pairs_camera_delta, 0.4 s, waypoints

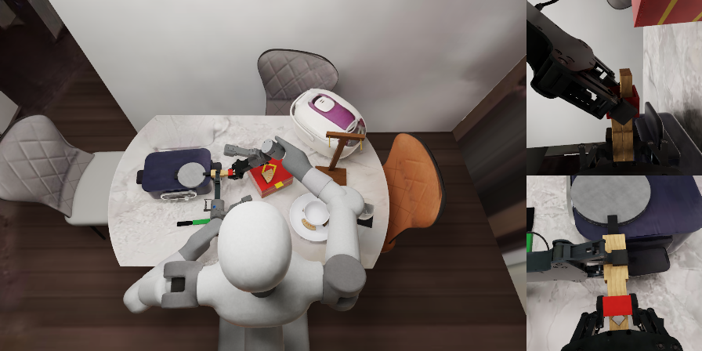R -141 -10 1240, -72 35 60, -4 -88 47, 30. L -198 -9 1242, -4 -88 47, -2 48 88, 21. Camera 1202, -1 -47 -88

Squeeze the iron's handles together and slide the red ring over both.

R: position x=-13 y=-1 z=-2 rotation rx=-0.1 ry=-0.2 rz=+0.2 grip=-12 | L: grip=-21
